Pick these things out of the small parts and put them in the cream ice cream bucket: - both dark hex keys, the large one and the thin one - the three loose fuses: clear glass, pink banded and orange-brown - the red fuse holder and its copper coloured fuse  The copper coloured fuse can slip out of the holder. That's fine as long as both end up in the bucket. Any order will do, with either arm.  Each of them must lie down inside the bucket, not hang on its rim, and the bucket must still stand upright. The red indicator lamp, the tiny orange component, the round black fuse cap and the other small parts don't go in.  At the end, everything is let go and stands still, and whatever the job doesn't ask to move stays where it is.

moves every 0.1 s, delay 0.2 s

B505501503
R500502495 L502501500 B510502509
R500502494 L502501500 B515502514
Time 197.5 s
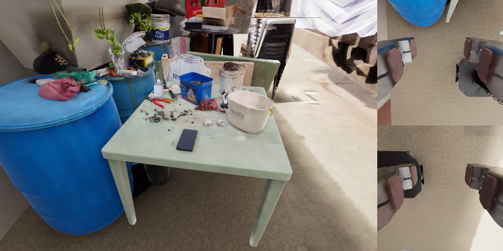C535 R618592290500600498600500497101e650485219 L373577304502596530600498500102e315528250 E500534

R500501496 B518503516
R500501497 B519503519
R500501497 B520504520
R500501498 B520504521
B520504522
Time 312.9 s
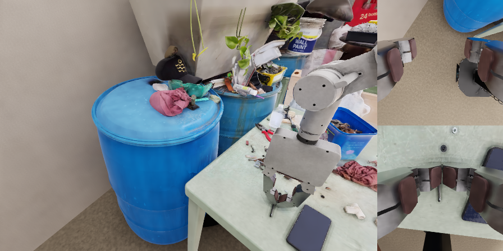C534 R576641343501600501581500441013e608482285 L372575306502596529600498499102e314526253 E500534

R493500501500502500500
R493500501
R494501500
R494501500500501500500
R494500501
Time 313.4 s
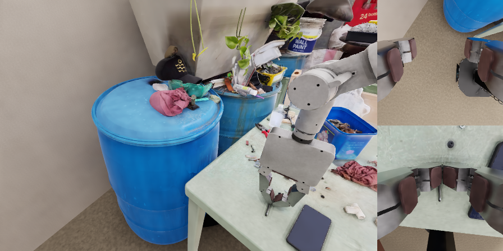C534 R573641344500600501579501439013e606482286 L372575306502596529600498499102e314526253 E500534

R495500501
R496501500500501500500
R496501500
R496500501e503502503
R497500501500501500500e504502503
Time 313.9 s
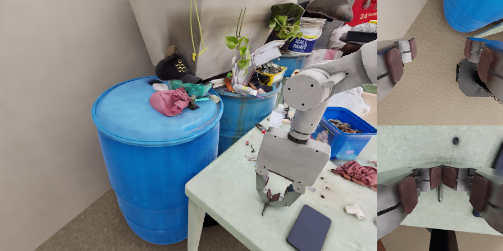C534 R570641344500600501578501438013e605482287 L372575306502596529600498499102e314526253 E500534

R497500500
R497500500
R497501500
R498501500
R498501500500501500500
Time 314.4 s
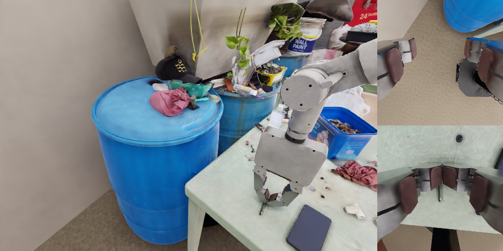C534 R569641344500600501578501437013e605483288 L372575306502596529600498499102e314526253 E500534

R497500500
R497500501
R497500500
R498501500
R497501501500501500500
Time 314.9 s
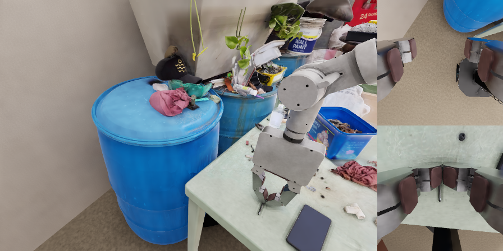C534 R567641344500600501578501437013e604483288 L372575306502596529600498499102e314526253 E500534

R497500500
R498500500
hold
hold
hold
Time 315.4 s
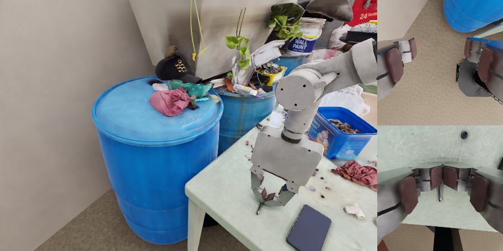C534 R566641345500600501577501436013e603483288 L372575306502596529600498499102e314526253 E500534

hold
hold
hold
R500499500
R501498500
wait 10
R496501501
R492501502500501500500
R494501501
R493501501500502500500
R492501502
R494501501e501503505
R494501501500501500500e502503505
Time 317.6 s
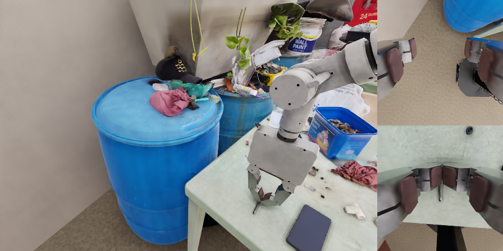C534 R563641345500600501576501435013e601484289 L372575306502596529600498499102e314526253 E500534

R491501501500502500500
R494500501
R494500501500501500500
R492501502500502500500
R493501501
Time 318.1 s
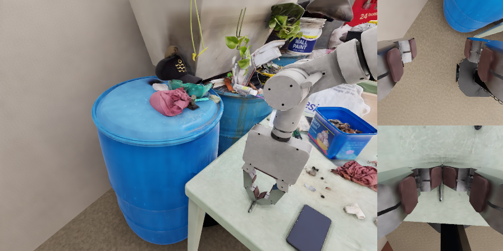C534 R560641346501600502574501433013e599485290 L372575306502596529600498499102e314526253 E500534

R493500501500501500500
R492500501499502500500e499504505
R494501501e501504505
R493501501
R491501501500502500500
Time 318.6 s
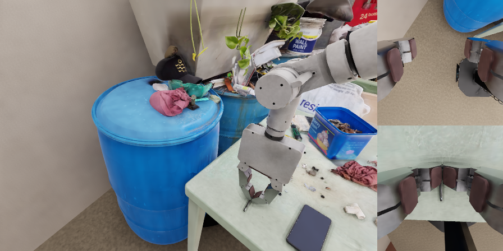C534 R556641347501600501572500431013e597486292 L372575306502596529600498499102e314526253 E500534

R493501501
R495500501
R493500501500501500500
R493501501
R494501501500501500500
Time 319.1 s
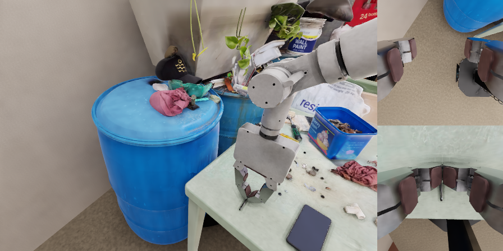C534 R553641348501600501571500429013e595487293 L372575306502596529600498499102e314526253 E500534

R494500501
R495500501500501500500e501502503
R495500501e502502503
R495501501500501501500
R496501501
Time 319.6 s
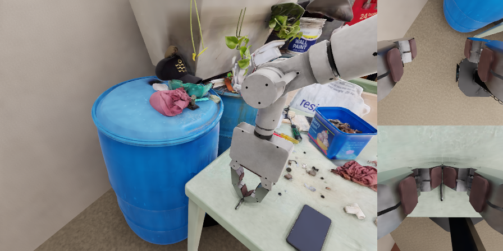C534 R550641348501600501569500428013e593488294 L372575306502596529600498499102e314526253 E500534

R497500501
R497500500500501500500
R497500500
R497501501
R497501500
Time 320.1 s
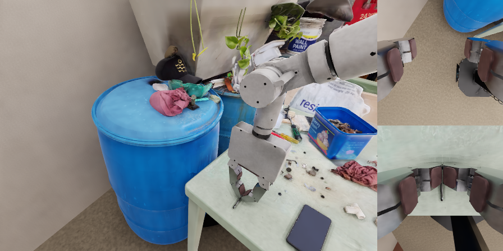C534 R548641349500600501568501427013e593488294 L372575306502596529600498499102e314526253 E500534

R498500500
R498500500500501500500
R497501500
R497501501
R498500501
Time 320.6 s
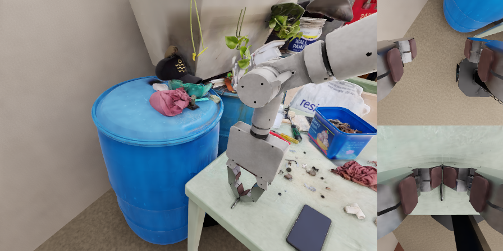C534 R547641349500600501568501426013e592488295 L372575306502596529600498499102e314526253 E500534

R497500500
R497501500500501500500
R498500500
R498500500
hold
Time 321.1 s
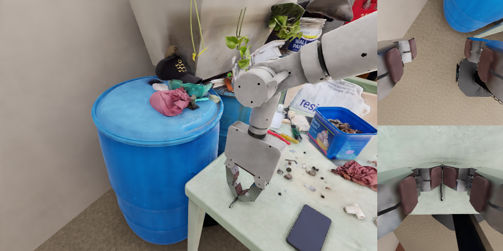C534 R546641350500600501567501426013e591489295 L372575306502596529600498499102e314526253 E500534

hold
hold
hold
hold
hold
R500499500
R501498500
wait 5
R500498500
R500497500
R501498501500499500500
R502500501500497500500
R502500500500497500500
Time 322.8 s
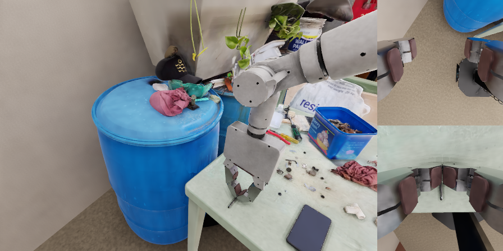C534 R545641349500600501567501426013e591489295 L372575306502596529600498499102e314526253 E500534

R502500501500498500500
R502500501500497500500
R503500501
R502500500500498500500
R502500500500497500500
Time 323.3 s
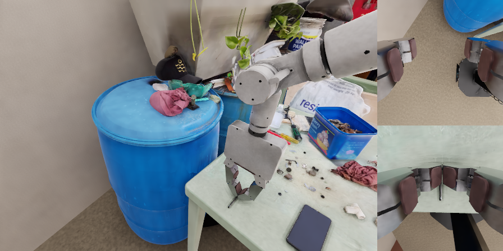C534 R545640350499600501570501429013e592489295 L372575306502596529600498499102e314526253 E500534

R502500501
R501501500
R501502500
R501503500
hold
